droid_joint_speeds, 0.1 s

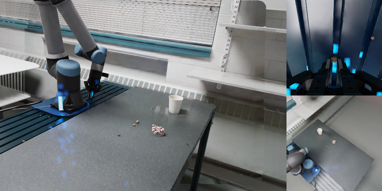R joints -116 -99 155 -128 -100 333, -11 191 22, 1 -36 -93, 100 5 0, 9. Camera 820 -839 532, -39 85 -35, 89 45 9

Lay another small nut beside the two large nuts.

[0.02, -0.17, -0.07, 0.25, 0.01, 0.02, 1.00]
